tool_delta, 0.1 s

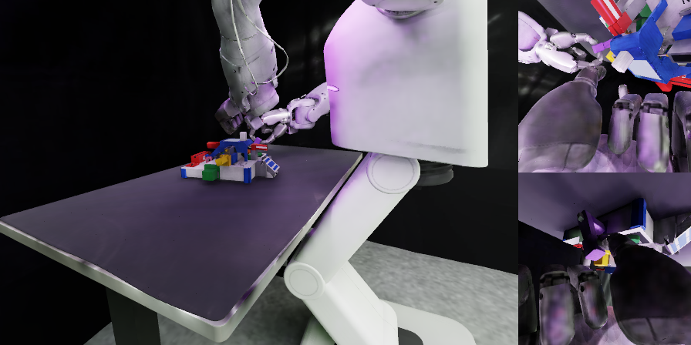R -4 153 1033, -53 84 -12, 84 49 -23, 20, tips -37 -81 197, -34 -107 196, -18 -75 99, 1 -78 90, 19 -87 80. L -57 80 876, 20 70 68, -96 2 26, 34, tips -46 74 198, -43 118 198, -17 75 101, 3 76 93, 21 82 84. Camera 243, 0 26 97, 100 0 0

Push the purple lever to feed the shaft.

R500489502485500504494 L500500500500500500503t500500500i500499500m500500500r500500500
